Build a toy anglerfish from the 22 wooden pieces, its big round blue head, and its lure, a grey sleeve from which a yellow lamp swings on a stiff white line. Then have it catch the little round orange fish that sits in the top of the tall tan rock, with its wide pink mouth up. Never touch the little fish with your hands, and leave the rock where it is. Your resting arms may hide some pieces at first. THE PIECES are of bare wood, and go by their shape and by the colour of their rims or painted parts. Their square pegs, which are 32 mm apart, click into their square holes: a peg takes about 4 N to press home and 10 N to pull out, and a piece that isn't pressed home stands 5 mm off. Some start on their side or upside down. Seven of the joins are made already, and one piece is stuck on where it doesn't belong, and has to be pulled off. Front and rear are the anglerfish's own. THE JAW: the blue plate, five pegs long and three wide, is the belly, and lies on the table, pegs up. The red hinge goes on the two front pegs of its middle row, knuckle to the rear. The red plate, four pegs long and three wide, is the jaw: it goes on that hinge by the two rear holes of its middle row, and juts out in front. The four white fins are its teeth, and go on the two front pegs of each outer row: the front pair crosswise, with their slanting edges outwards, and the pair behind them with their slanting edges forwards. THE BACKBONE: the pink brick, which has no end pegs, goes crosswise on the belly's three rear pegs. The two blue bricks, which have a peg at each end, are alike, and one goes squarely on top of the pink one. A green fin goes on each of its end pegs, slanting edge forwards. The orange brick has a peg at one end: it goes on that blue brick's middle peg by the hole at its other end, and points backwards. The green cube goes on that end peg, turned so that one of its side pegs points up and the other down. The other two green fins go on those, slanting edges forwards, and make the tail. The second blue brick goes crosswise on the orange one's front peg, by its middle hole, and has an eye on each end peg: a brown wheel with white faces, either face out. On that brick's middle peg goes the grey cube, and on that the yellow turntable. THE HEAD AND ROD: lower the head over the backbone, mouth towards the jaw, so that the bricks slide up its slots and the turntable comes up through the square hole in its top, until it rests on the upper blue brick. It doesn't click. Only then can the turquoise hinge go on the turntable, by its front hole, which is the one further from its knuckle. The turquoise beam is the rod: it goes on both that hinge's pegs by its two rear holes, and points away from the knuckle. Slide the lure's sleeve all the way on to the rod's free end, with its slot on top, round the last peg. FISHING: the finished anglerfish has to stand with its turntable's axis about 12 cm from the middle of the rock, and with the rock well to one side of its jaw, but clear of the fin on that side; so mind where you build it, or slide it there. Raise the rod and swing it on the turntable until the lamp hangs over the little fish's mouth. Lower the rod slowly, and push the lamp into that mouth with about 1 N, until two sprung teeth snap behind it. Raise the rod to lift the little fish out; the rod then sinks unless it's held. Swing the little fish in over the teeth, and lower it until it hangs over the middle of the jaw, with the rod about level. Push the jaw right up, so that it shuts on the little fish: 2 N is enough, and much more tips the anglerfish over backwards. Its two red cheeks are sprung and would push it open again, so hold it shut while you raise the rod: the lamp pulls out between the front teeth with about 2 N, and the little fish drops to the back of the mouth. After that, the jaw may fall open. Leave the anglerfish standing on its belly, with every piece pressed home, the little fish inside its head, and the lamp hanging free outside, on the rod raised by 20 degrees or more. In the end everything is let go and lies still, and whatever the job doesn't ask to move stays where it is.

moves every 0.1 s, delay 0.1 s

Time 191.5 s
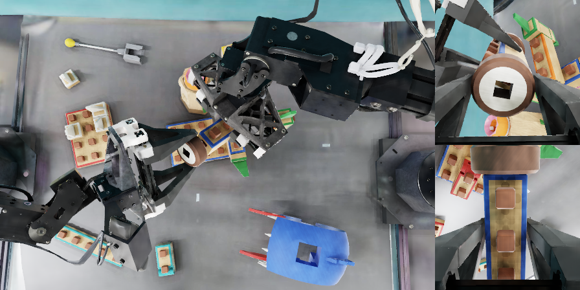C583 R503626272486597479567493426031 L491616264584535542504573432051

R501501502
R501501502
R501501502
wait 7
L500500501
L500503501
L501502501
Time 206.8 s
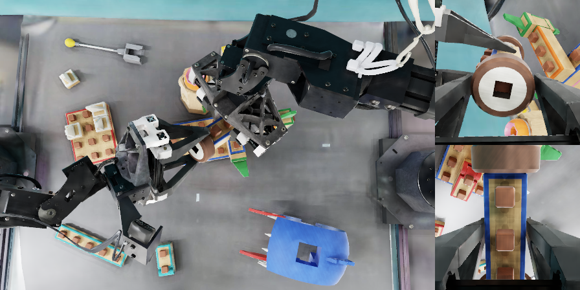C583 R503626273487597478566492425031 L494619265584541537483583447058

hold
hold
hold
hold
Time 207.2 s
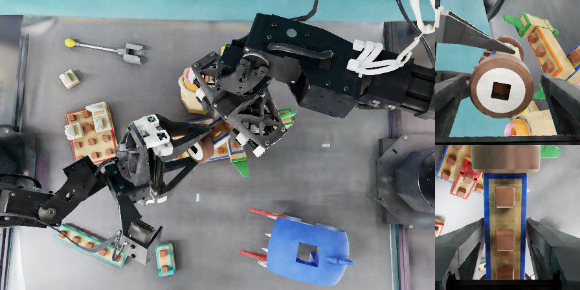C583 R503626273486597478566492425031 L494619265584541537482583447065

L489495497
L480491492
L469493493501505498500
L463499495502510497500
L469502498502510498500
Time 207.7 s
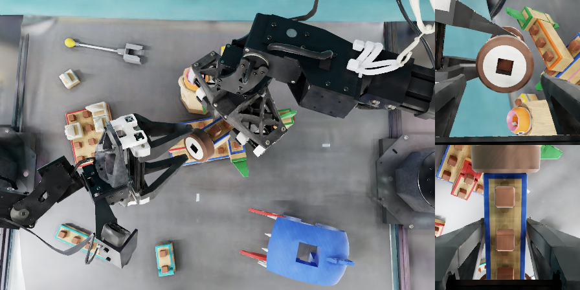C583 R503626273487597478566492425031 L486616265585539535483584448065

L472508508503508500461
L472515516503506501461
L469518521502506502473
L478515516502504502493
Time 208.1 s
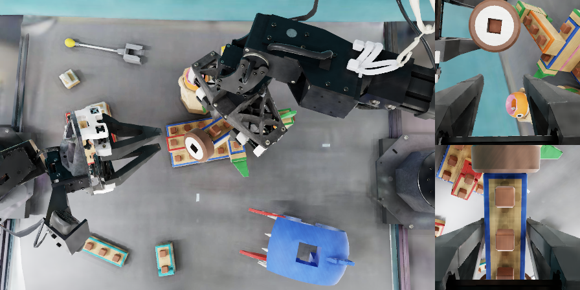C583 R503626273487597478566493425031 L476617266589536527480585452034

R502502501502497499490 L478512516502503502500
R502503502504493499490 L474512518502502503500
R503504501505491499490 L469511523502502503500
R502504499504493499490 L477510517501501503500
